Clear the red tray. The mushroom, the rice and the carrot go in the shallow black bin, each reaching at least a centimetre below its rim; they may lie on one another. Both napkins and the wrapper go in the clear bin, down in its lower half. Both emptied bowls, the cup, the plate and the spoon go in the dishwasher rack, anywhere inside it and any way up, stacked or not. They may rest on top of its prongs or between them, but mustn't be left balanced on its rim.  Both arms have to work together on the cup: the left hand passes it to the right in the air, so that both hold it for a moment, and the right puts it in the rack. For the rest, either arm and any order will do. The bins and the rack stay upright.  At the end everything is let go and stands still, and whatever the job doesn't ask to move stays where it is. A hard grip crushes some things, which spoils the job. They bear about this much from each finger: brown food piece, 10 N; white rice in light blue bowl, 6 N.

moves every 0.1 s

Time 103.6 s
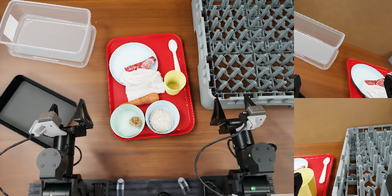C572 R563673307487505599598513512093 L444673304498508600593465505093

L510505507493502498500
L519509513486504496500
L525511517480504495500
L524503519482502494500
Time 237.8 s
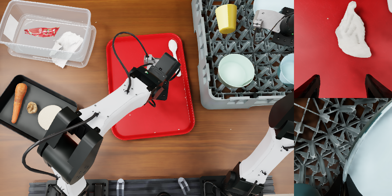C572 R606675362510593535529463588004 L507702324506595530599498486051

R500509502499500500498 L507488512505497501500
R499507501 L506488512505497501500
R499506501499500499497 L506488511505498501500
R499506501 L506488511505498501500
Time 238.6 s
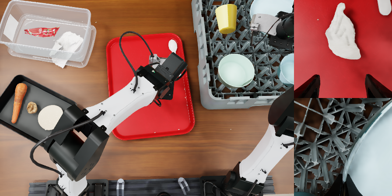C572 R606681362509594532530467590004 L511702324507595530599497487051

R499497501 L500488512505498502500
R498497502 L500488512506498501500
R498496502 L499488512506498501500
R498496502 L499488511506498501500
R498496502 L499488511506498501500
R498496502 L499488511506499501500
R499496502 L499488511506499501500
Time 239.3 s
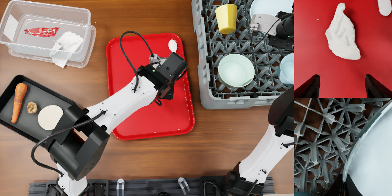C572 R606681362510594532530467589004 L511702324506595530599497488051

R499496501 L499488511506499501500
R499497501 L499488511506498501500
R499497501 L499488511506499501500
R499497500 L499488511506499501500
R499497500 L499488511506499501500
R499496500 L499488511506499501500
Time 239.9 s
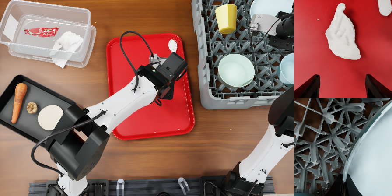C572 R606681362510594532530467589004 L511702324506595530599497488051

R499496501 L499488511506499501500
R499496501 L500489510505499501500
R499496501 L500490508504499500500
R499496501 L500493505
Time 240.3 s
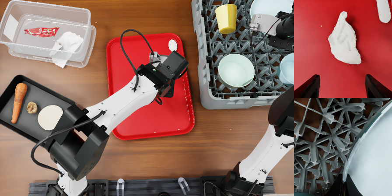C572 R606681362510594532530467589004 L511701326505594533599499489051

R499496501 L500495503
R499496501 L500495503
R499496500 L500495503
R499496500 L501495503
R499496500 L501495503
R499496500 L500496502
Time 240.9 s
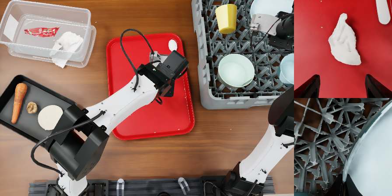C572 R606681362510594532530466589004 L511700326505594533599499489051

R499496500 L500497502
R499496500 L500497501
R499503500 L502505508501493500530
R499510500 L504512514501486500530
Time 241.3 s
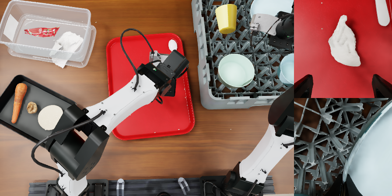C572 R606682363510594533530466589004 L512700328504594535600499491073

R498516498 L505525520500481500514
R498515497 L503535520499480500500
R498506498 L500527514499484500500
R498502499 L497524512500489500500
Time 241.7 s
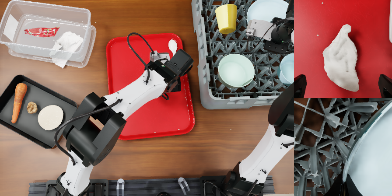C572 R606689362510594532530467590004 L513710332498594534600499507081

R499501500 L496521511501493499500
R498503499 L495523510501496500500
R498502498 L492525506499497501500
R498499499 L488524503497497502500
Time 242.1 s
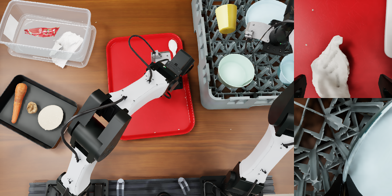C572 R606692362510594532530467590004 L516713336501593537600496509081

R499498499 L485524499496497503500
R499498500 L485524496496498503500
R499499499 L487523494497498503500
R498500499 L486523493496498503500
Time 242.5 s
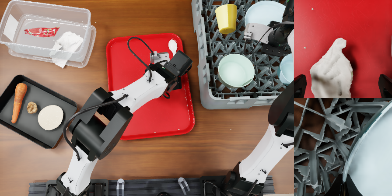C572 R606694362510594532530467589004 L515716336500593537599496510081

R499500499 L486524493496498503500
R498499500 L486523493496498503500
R499497500 L486521493496498503500
R499496500 L487518494496498503500
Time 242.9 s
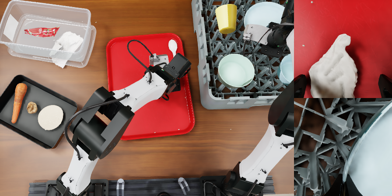C572 R606695362510594532530467589004 L515719336500593537599496510081

R499496499 L488516495497498503500
R499496500 L488515495497498503500
R498495499 L488515495496498503500
R498495499 L487515495496498503500
R499495499 L488515495496498503500
R498495499 L488515495496498503500
R498495499 L488515495496498503500
R498495499 L488515495496498503500
R499495499 L488515495496498503500
R499495499 L488514495496498503500
R499496499 L488514495497499503500
R498495499 L488514495497499503500
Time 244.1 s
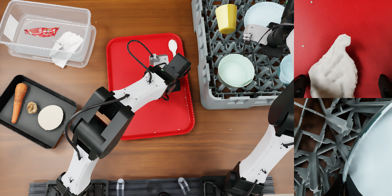C572 R606695362510594532530466589004 L515719336500593537599496510081

R498496499 L488514495497499503500
R499495499 L489514494496499503500
R498495499 L489514494496499503500
R498495499 L489514494496499503500
R498495499 L489514494496499503500
R499495499 L489514494496499503500
R498495499 L489514494496499503500
R498495499 L489514494496499503500
R499495499 L489514494496499503500
R498496499 L489514494496499503500
R498496499 L489514494496499503500
R499495499 L489514494496499503500
R498496499500500500529 L489514494496499503460
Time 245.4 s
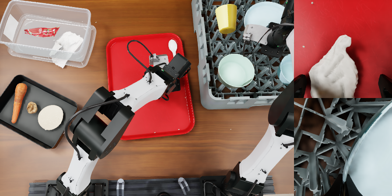C572 R606695362510594532530466589009 L514719336499592538599497511071

R498495499500500500529 L489514494496499503460
R498495499500500500519 L495513494496500501473
R499496499 L501512492495501499491
R499495499 L502512491495501499494
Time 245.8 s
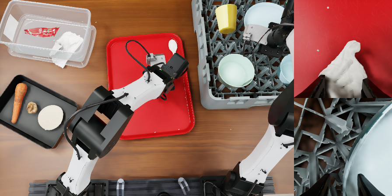C572 R606695362510594532530466589032 L511719337495592539599500512039

R498495499 L502512491495501499495
R499495499 L502512491495501499495
R499495499 L502512491495501499495
R499495499 L502512491495501499505
R498495499 L502512491495501499500
R499495499 L502512491495501499500
R499495499 L502512491495501499500
R499495499 L502512491495501499500
R499495499 L502512491495501499500
R499495499 L502512491495501499500
R498495499 L502512491495501499500
R499495500 L502512491495501499500
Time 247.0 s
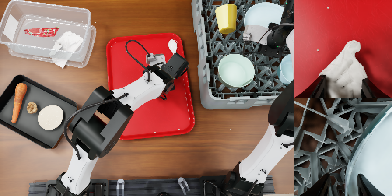C572 R606695362510594531530467590032 L511719337495592539599500513038

R499495501 L502512491495501499500
R500495501 L502512491495502499500
R500495501 L502512491495501499500
R500495501 L502512491495501499500
R500496501 L502512491495501499500
R500496501 L502512491495501499500
R500496501 L502512491495501499500
R500496501 L502512491495501499500
R500496501 L502512491495501499500
R500496501 L502512491495501499500
R500497501 L502512491495501499500
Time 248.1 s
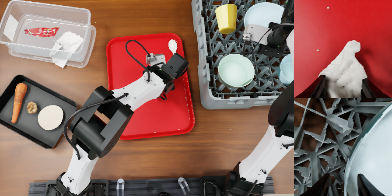C572 R606695362510594532530467589032 L511719337495592539599500513038

R500498501 L502512491495501499500
R500498502 L502512491495501499500
R500498502 L502512491495501499500
R500498502 L502512491495501499500
R501498502 L502512491495501499500
R501498502 L502512491495501499500
R501480502505500499500 L504501494498502497507
R501463502509500498500 L506489496500502495500
R501447501513500497500 L509469499504502491500
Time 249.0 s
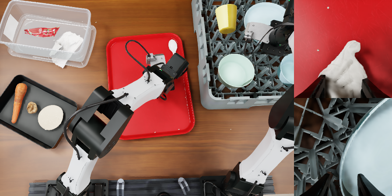C572 R606688362511592537529462588032 L511719337496592539599499512038

R501443499513500496500 L512448503507502488500
R501447497512500496500 L514427506511502485500
R500452495511500497500 L515410509515501483500
R501470497507500498500 L511428506512501487500
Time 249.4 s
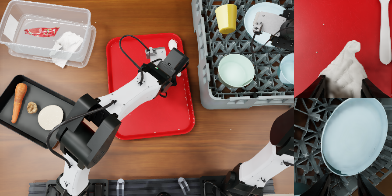C572 R605669361515585550527448581032 L513704338506588547599488511038

R501468497507501499500 L506432504510502490500
R501464496507502499500 L501431503509502492500
R497464497507504502500 L489436511509503493500
R494465499508506504500 L480439520510504493500
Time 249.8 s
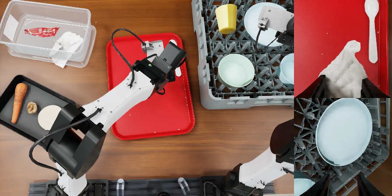C572 R604658359517582555528443577032 L510693339508586550598485511038

R491473501507507507500 L470452522508505496500
R492486502504506506500 L480464514506506497500
R487498502503506508500 L481470510506507498500
R480506502502507509500 L477473510506508499500
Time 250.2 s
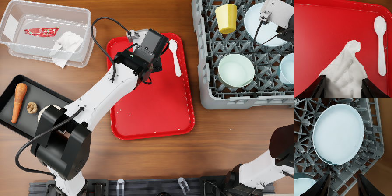C572 R602653358516580557534441573032 L501689345507585552598485511038

R474510500502509511500 L469474513506507499500
R481513500501508509500 L477475510505507499500
R483519499501509510500 L478476509506508499500
R481523499500510510500 L477477510506508499500
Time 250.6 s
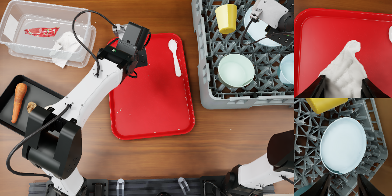C572 R593654358513580559545442568032 L489688350506585553599487509038

R475525497500510512500 L469477513506508500500
R481520499500508509500 L478476510506507500500
R483521498500509509500 L479476509507508500500
R480522498500510510500 L477477511507508500500
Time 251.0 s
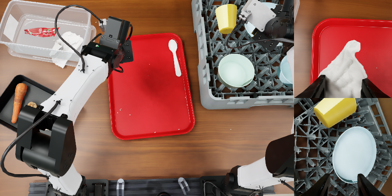C572 R586658357509580560554446564032 L478688354505585553599490507038

R474526497499511511500 L470477513507508500500
R481522498499509509500 L478477510507507500500
R483522498499510509500 L480478510507508500500
R481523497500511509500 L478478512507508501500
